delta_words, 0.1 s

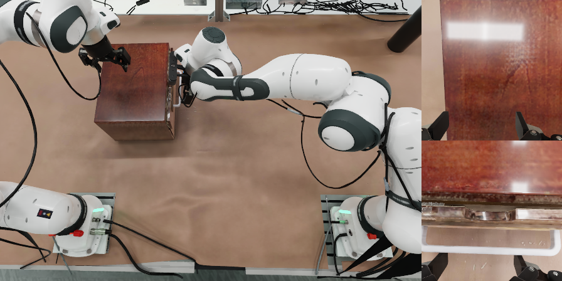R -129 918 525, -37 93 -1, -3 0 100, 88. L -353 747 519, -1 100 0, 100 1 1, 88. Camera 1042, -2 95 33, 100 2 0

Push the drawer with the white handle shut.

R left 12 up 3 near 1 cw 1 L open 1
